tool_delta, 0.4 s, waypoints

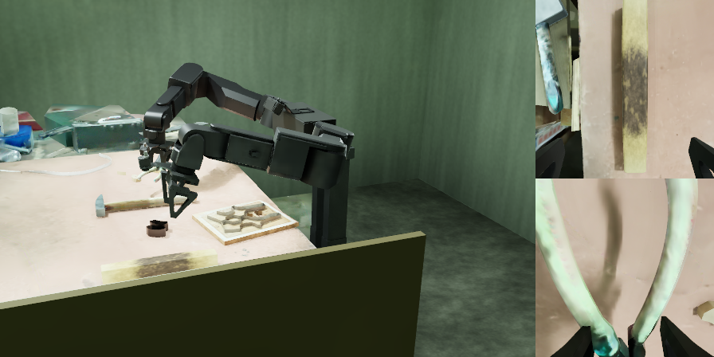R -373 639 1856, -5 100 1, -97 -5 26, 45. L -228 530 1266, -32 94 -11, -31 0 95, 89. Base. Camera 714, 0 34 94, 100 0 0

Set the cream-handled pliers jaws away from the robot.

R501524503491503450455 L500500500500500500501
